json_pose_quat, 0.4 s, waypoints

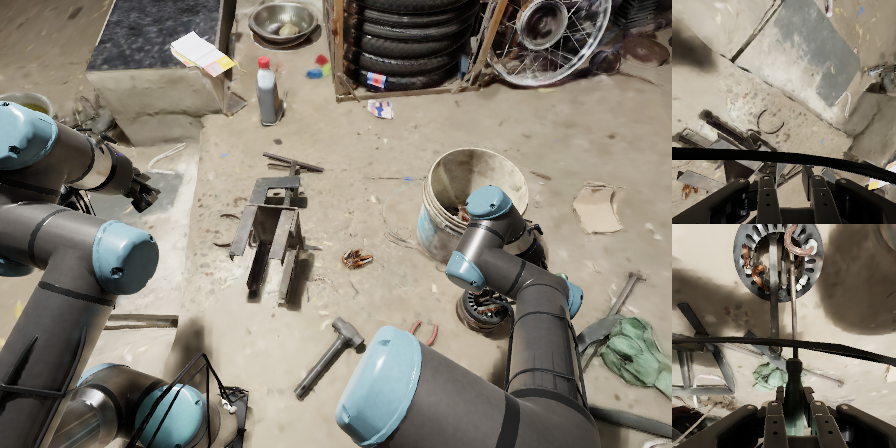R 281 -511 212, -18 -66 -73, 97 -26 0, 23. L 377 342 437, 49 -1 -87, 70 60 39, 30. Camera -88 -15 989, 56 -1 -83, -1 -100 1
{"right": {"position": [0.281, -0.511, 0.212], "rotation": [0.226, 0.737, 0.565, -0.294], "gripper": 0.023}, "left": {"position": [0.377, 0.342, 0.437], "rotation": [0.231, 0.431, 0.866, 0.109], "gripper": 0.030}}

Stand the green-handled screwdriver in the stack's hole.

{"right": {"position": [0.280, -0.509, 0.202], "rotation": [0.225, 0.737, 0.566, -0.295], "gripper": 0.000}, "left": {"gripper": 0.029}}
